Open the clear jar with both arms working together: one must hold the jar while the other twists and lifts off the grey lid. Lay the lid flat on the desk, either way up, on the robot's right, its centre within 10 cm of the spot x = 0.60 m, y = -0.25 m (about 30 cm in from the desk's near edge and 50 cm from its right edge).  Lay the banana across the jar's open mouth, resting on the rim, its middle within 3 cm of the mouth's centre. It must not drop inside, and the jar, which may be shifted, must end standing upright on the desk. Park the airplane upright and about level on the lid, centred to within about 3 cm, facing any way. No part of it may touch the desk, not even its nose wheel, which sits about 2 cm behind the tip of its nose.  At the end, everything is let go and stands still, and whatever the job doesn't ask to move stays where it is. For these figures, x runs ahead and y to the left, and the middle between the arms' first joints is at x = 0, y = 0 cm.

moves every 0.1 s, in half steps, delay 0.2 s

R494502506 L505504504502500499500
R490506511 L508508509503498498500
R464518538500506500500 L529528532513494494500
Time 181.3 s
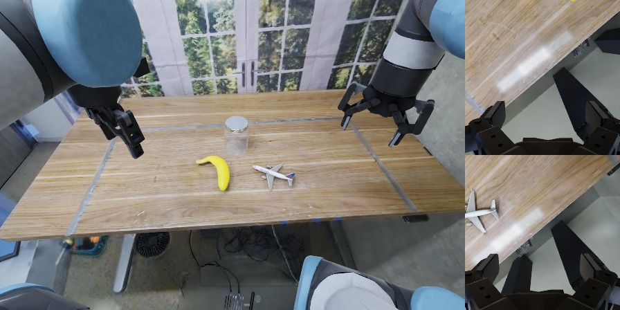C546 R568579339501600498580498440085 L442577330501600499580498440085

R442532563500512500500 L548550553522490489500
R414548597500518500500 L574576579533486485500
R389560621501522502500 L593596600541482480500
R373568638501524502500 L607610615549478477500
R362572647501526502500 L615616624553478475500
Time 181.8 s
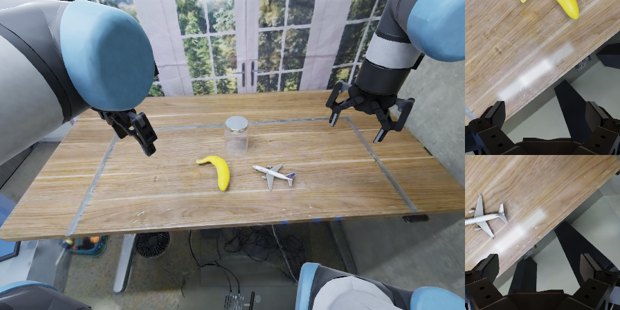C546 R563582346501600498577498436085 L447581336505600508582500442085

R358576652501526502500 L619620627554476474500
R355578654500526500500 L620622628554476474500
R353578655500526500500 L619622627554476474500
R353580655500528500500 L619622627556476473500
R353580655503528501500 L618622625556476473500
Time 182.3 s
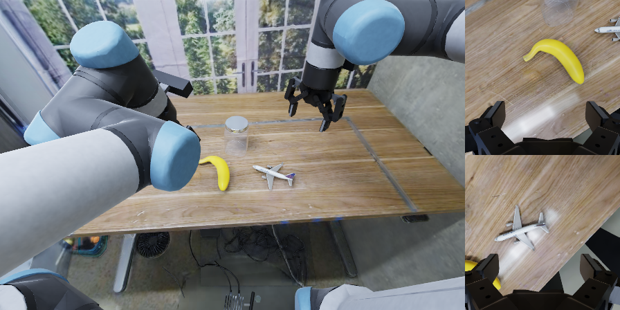C546 R543592368500600499568499427085 L465598356515592536588504453085

R353580655503528501500 L618622625556476473500
R355580654501526502500 L616620622554476474500
R355580651501526502500 L614620618554476474500
R373570633500522500500 L599606601547478476500
R389562614500520500500 L582592586540482481500
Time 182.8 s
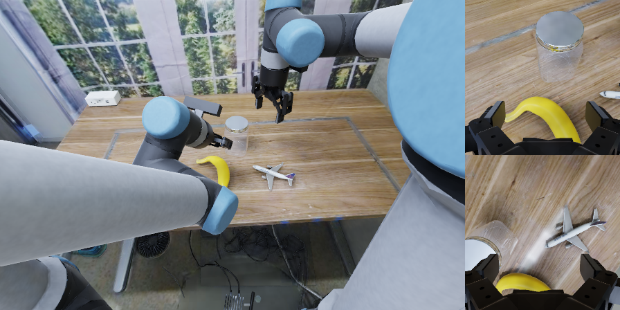C546 R522603392500600500557500418085 L483616377520574564594504466085

R420546581500514500500 L559566558528488485500
R447532551500510500500 L537544538518492491500
R470520528 L521526520510496494500
R484512512 L511516510
R491508505 L505510504
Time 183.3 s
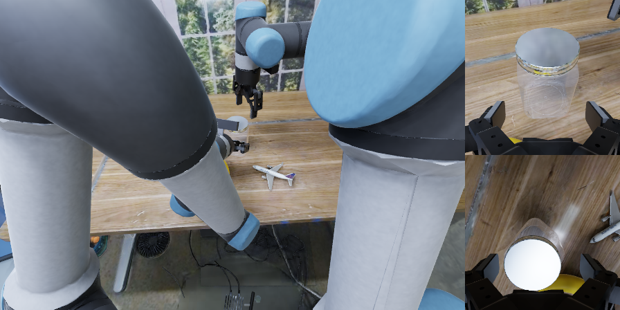C546 R507611408500600500549500413085 L495628389521559578597500474085

R494506501 L503506501
R497506499 L500504500
R499504498
hold
hold
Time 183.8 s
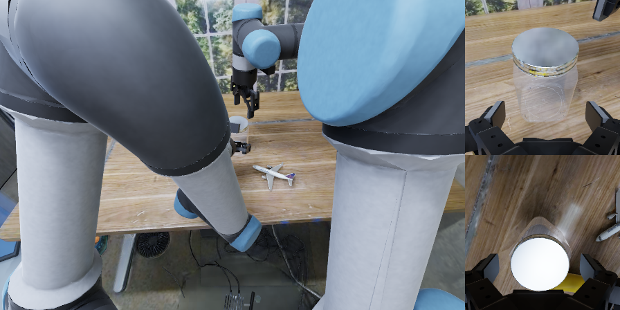C546 R505612409500600500548500412085 L496629390521557579597500475085

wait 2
R500502500500496500500 L501504502
R501506502 L501506506498498501500
R500520504500490500500 L508518521498494501500
R501534506500488500500 L513528537498492501500
R500550504500490500500 L517536548500490500500
R500564504500492500500 L520542556500490500500
R501564502 L517542555500492500500
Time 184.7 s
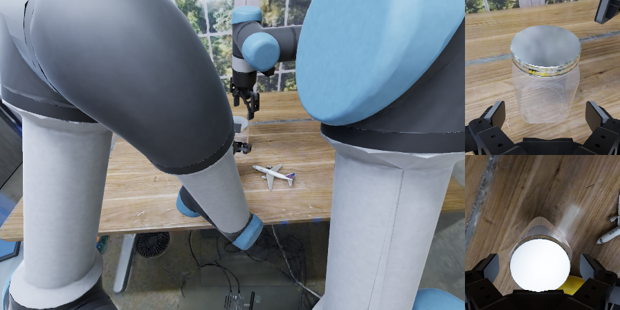C546 R505614409500600500551500414085 L497631392519558579597500476085

R500560500 L513538553
R492546495 L508532544
R484532489 L506526536
R474520483 L504518526
R465512477 L501512518
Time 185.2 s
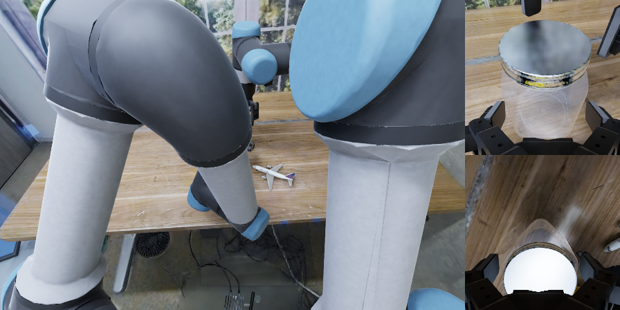C546 R505622410500600501553500415085 L499636399517558580598500480085

R469506479 L499508510
R474504483 L499504505
R482502490 L499502503500500500475
R489500493 L498502501500500500475
R494500494 L498502501500500500475
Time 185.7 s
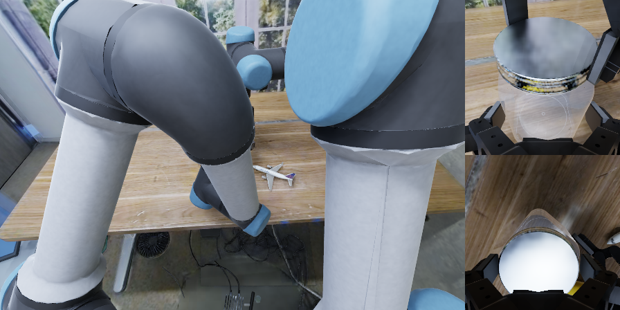C546 R501624407500600501553501415085 L500638402516557580598500480085

R496500498
R498500497500502500475 L498502501500500500477
R499498498500502500475 L498502501501500502477
R499498498500502500475 L498502501501500502477
hold
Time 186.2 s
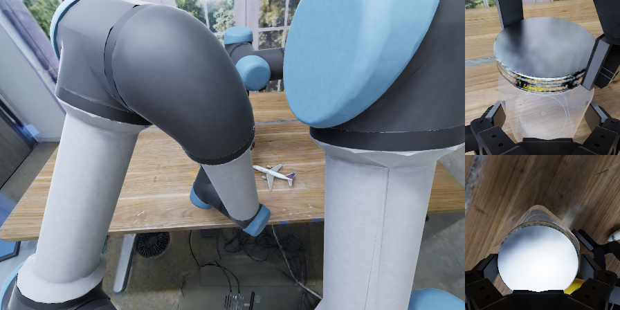C546 R500624407500600501553501415085 L500638402516557580598499480083

R498498501497500499481
R498498501497500499481
R498498501497500499481
hold
hold
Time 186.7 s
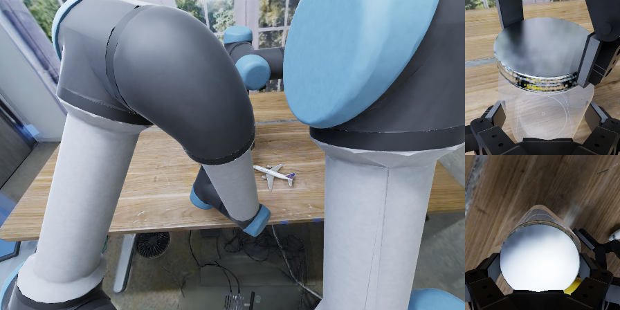C546 R500624407500600501553501415079 L500638402517557581598500480083

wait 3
R499498503500494500490
R499498503500488500490
R500498504500458500490
R500498504500432500490
R500498504500396500490
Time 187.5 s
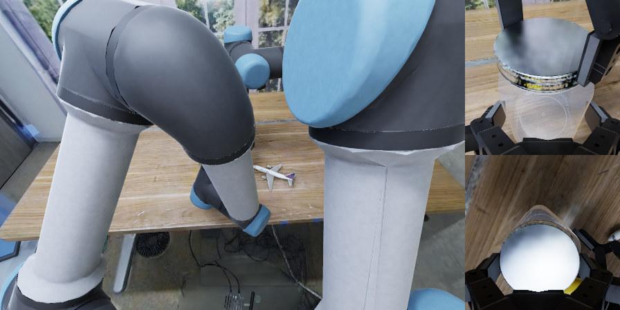C546 R500624407500600500554500416079 L500638402516557581598500480083

R500496504500372500490
R502496503500354500490
R502496503500342500490
R502496503500338500490
R502496503500336500490
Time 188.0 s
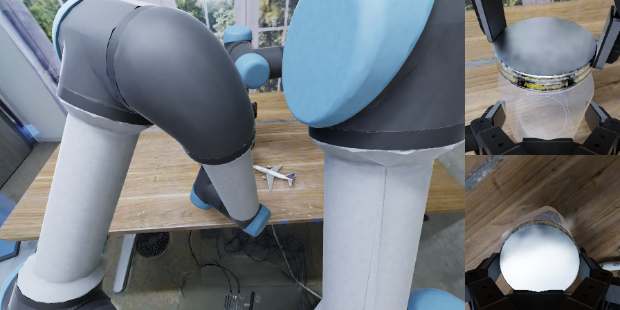C546 R500623407500600500589500455079 L499638403516557581598500480083

R502492503500346500490
R502490503500358500490
R502488503500392500490
R502484503501422502490
R502486503501454502490
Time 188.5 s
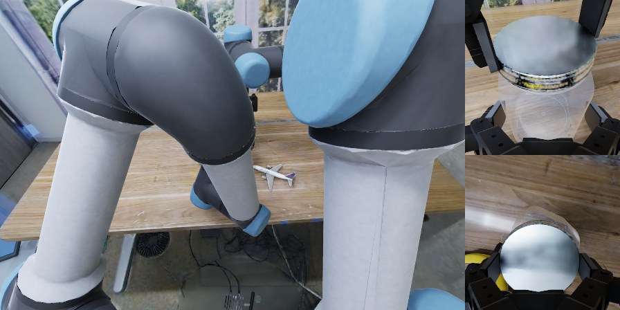C546 R500623407500600500594500535079 L499638403516557581598500480083

R502486503501474502490
R502488503501488502490
R502490503
R502492503
R502492503
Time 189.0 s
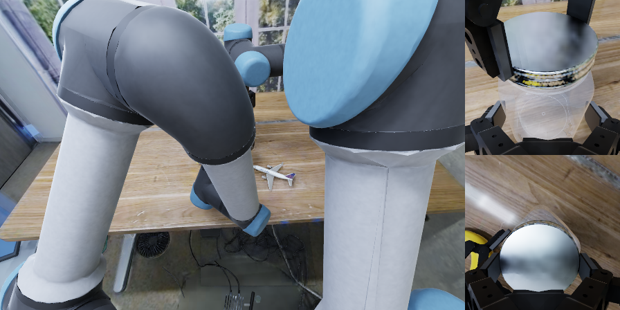C546 R500622407500600500582500558079 L499638403516557581598500480083

R502492503
R502492503
R502494503
R502494503
R502486503
R502480503
R502456503
R502436503
R508432505
R512434504502498499490
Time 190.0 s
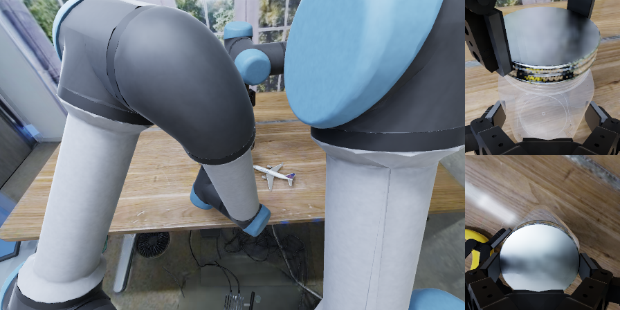C546 R500620407500600499581500558079 L499638403516557581598500480083

R541454506502494499490
R571474506502490499490
R614492506502484499490
R649506506500480500490
R674518505501476502490 L501502497498500501514
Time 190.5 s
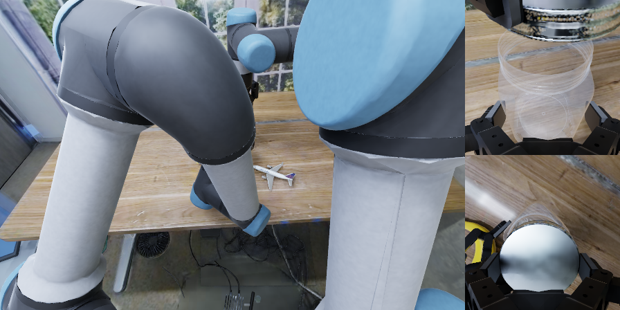C546 R503613407500600499580500560079 L499638403516557581598500480083

R690526504501474502490
R699552504503472501490 L499498494
R703574503503472501490 L498496489
R700608503502472499490 L495480468
R698636502502472499490 L491464450
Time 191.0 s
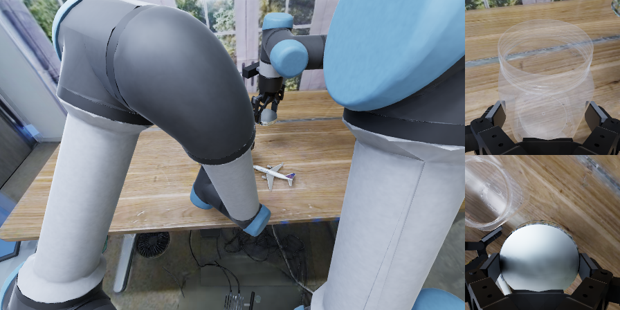C546 R528618407500600499572501570079 L499638402516557581598500480084

R670650502500476500490 L480444425
R643656500500480500490 L473428409
R600638500500486500490 L454410390
R567618499500492500490 L440396377
R539588499 L426384367
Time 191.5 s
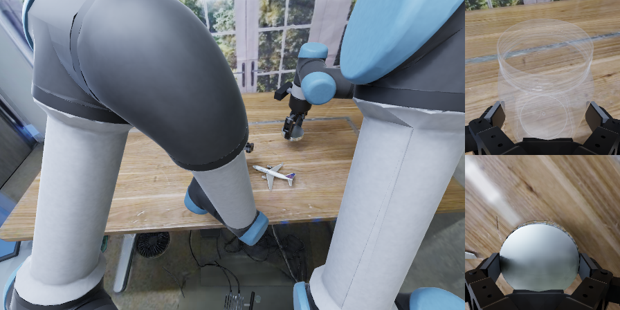C546 R554637408500600500561500579079 L497633394516558580598501480085

R523564500 L418378360
R514542501 L423390373
R510526501 L431406390
R508514502 L450434421
R507508503 L466456448
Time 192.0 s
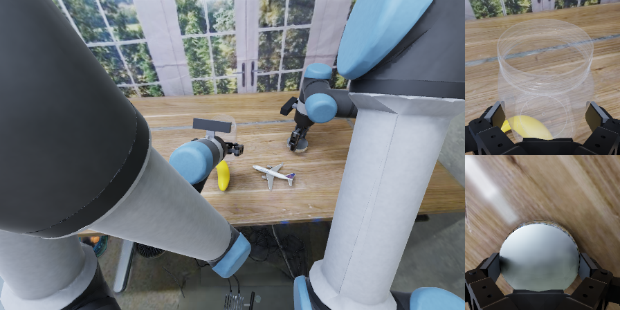C546 R560650407500600500559500581079 L487617375516558580598501480085

R507504503500500500514 L481474469
R505502501500500500506 L490486483
R505500501500500500506 L495492491
R504498502500500500506 L497494495
L499496498
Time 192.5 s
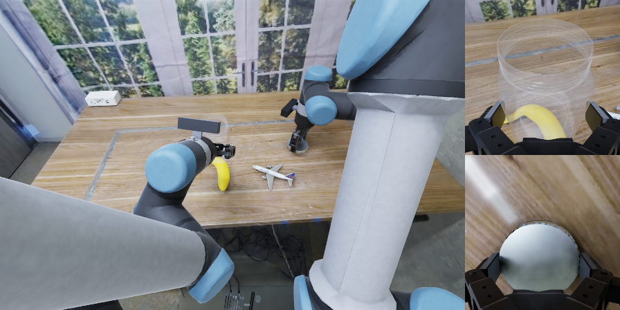C546 R561651407500600499559501581081 L482610368516558580598501480085

L499496498
hold
hold
hold
hold
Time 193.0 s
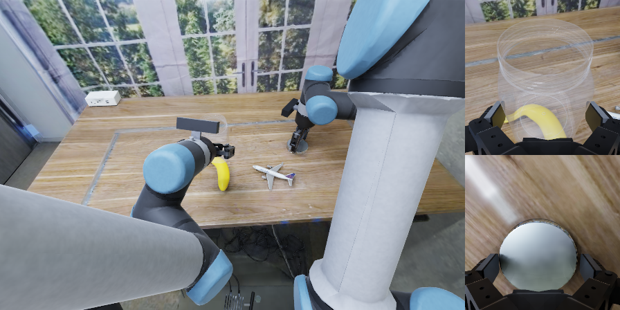C546 R561651408500600500559500581085 L482610367516558580598500480085

hold
R497492499
R497484499
R496458498
R496432498
R482418474502496499500
R468412451502494499500
R442426409502488499469
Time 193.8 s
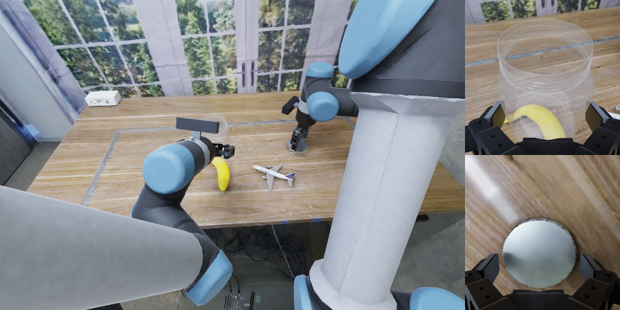C546 R561647407500600499559501580085 L482610367516557580598500480085

R421442373502484499469
R403456344500482500469
R393466327500480500490
R394472328500480500483
R398476332500480500500
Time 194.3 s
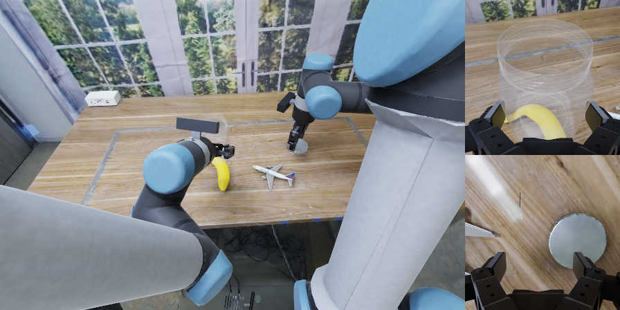C546 R554638396500600500555500583071 L482610367516558580598500480085

R420482368501484502500
R440486401503488501500
R462492437503492501500
R477496462
R488498479
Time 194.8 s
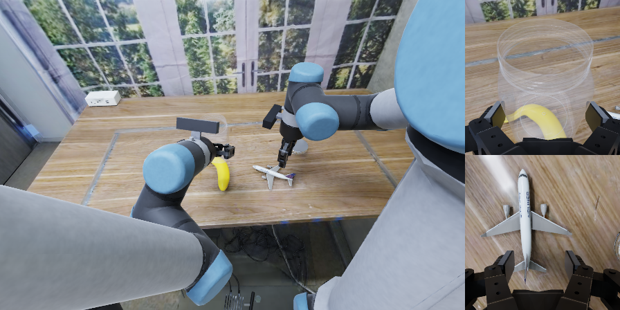C546 R539634372500600499547501588054 L482610367516558580598500480085

R494498490
R496498493
R496498498
hold
hold
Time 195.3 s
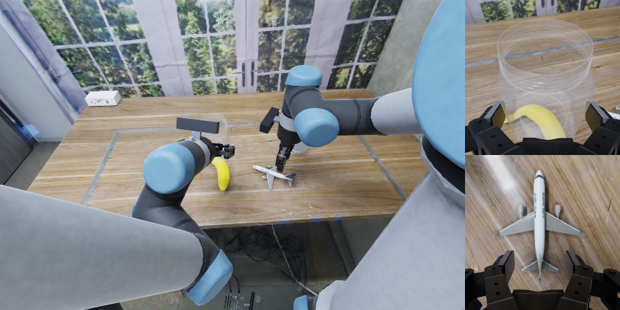C546 R537633368500600500545500589054 L482610367516558580598500480085

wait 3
R501508502
R502514503500498500500
R502538503
R503558501
R503576501
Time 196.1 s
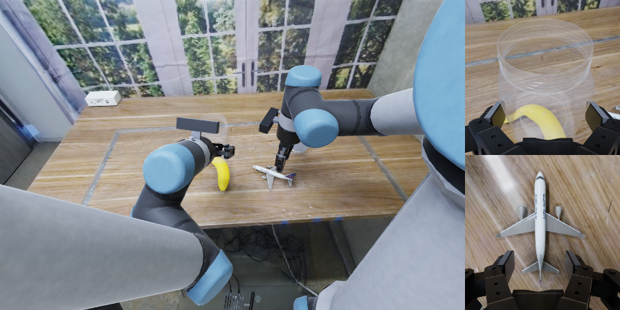C546 R537633368500600501545499589054 L482610367516558580598500480085

R502584499
R502578499
R503568498
R503548498
R503534498
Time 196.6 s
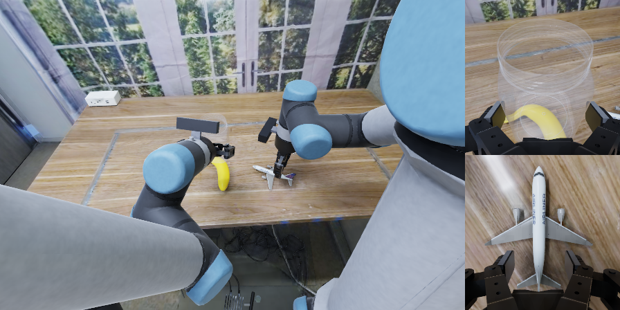C546 R537643369500600501544499590054 L482610367516558580598500480085

R503520498
R503512498
R503508498
R503506498
R502504499
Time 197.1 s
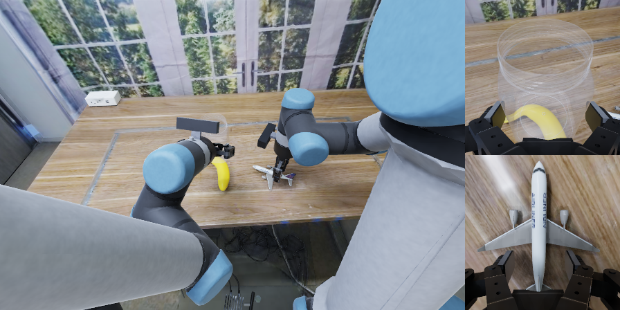C546 R537648369500600501544499590054 L482610367516558580598500480085

hold
hold
hold
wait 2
R500498500500500500460
R500498500500500500460
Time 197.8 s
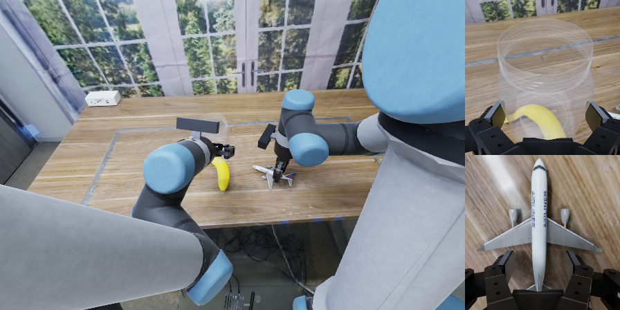C546 R537649369500600500544500590054 L482610367516558580598500480085

R500498500500500500460
R500500500
R500500500500500500460
R501500502500500500474
R501498502500500500485
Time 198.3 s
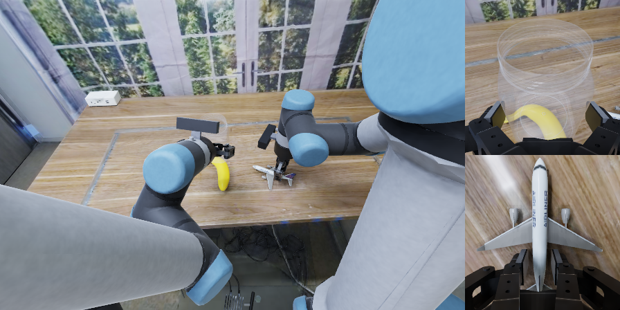C546 R537649368500600500545500590020 L482610367516558580598500480085

R501496502500500500485
R508474509500500500486
R518454517
R548444548
R574442576
R606448609
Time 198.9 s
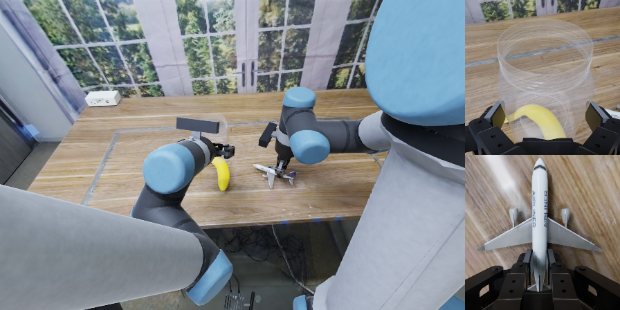C546 R538646369500600500545500590014 L482610367516558580598500480085

R628454630
R643462643
R649466649
R636488635
R621508618
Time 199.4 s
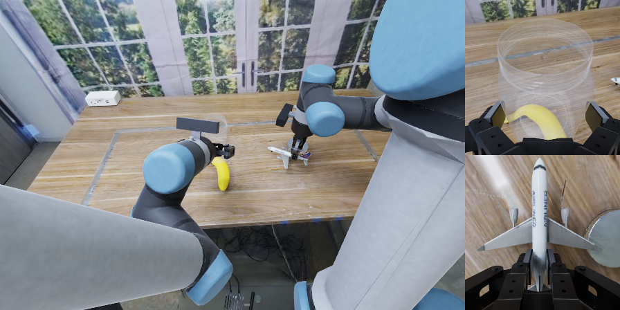C546 R553639385500600500545500590014 L482610367516558580598500480085

R588532587
R560548557
R534544533
R518534517
R508522509
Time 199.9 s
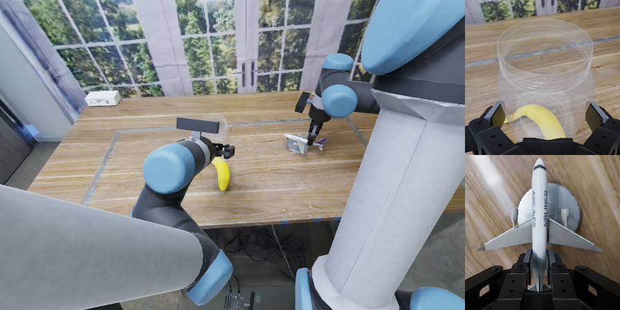C546 R569640401500600500545500590014 L482610367516558580598500480085

R503512505
R502506503
R502504503
hold
hold
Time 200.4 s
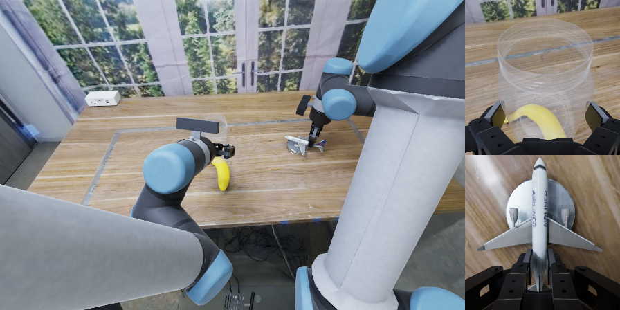C546 R571643403500600500545500590014 L482610367516558580598500480085

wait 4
R499502498 L501504502495498499500
R499504498 L502508503490496499500
R499504498500500500540 L507530512466486497480
R499502498500500500540 L512548521444476496480
R499504498500500500540 L518574529416462497480
R499504498500500500540 L522590536395452496490
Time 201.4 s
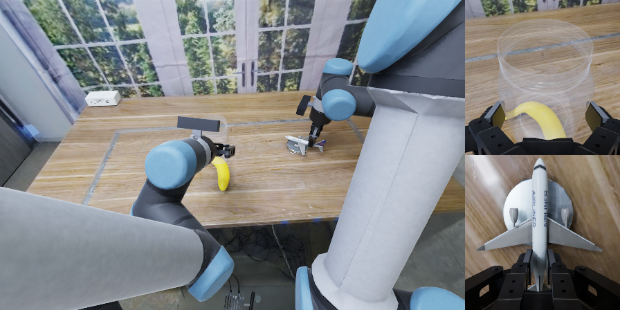C546 R571644403500600500545500590014 L482611368514562577598499482085

R499490498500500500529 L523598538381446497482
R499478498500500500515 L523602538374442497482
R499442498 L520590532386448497482
R499410498 L517578527399454496490
R500500500 L500500500500500500481
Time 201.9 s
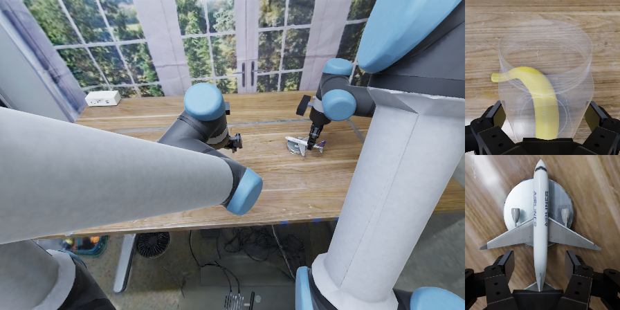C546 R571643403500600500545500590054 L486624373503592540600494506084

R500500500 L500500500500500500482
R500518500 L496488493505502501481
R500512500 L495488491505502501482
R500506500 L498490492503502501482
L499494494
